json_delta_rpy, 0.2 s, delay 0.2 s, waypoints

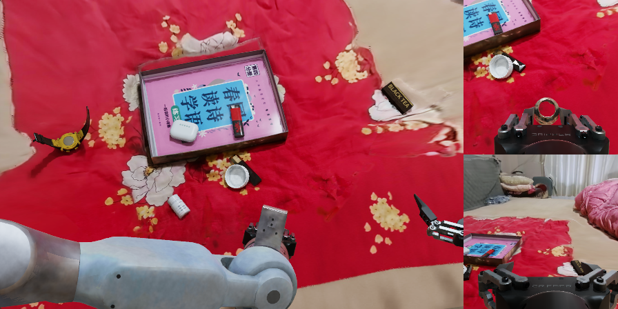R 415 -327 197, 92 27 -29, 28 -96 -1, 103. L 403 -35 72, 45 -20 -87, -37 -93 2, 39. Camera 184 75 1030, 37 -5 -93, -13 -99 0

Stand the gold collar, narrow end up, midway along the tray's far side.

{"left": {"position": {"x": 36.8, "y": 10.6, "z": 6.6}, "rotation": {"roll": 0.0, "pitch": 0.0, "yaw": -2.0}, "grip": 0.23}}
